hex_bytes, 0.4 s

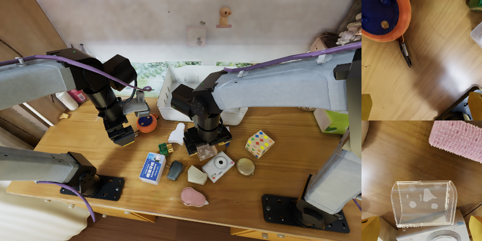R 44 495 253, 1 100 -1, 95 -1 32, 81. L -217 436 297, 1 100 2, 46 2 -89, 87. Camera 543, -6 81 59, 100 8 0

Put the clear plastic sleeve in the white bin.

80480188A80080080023C8008008008078057FF12B
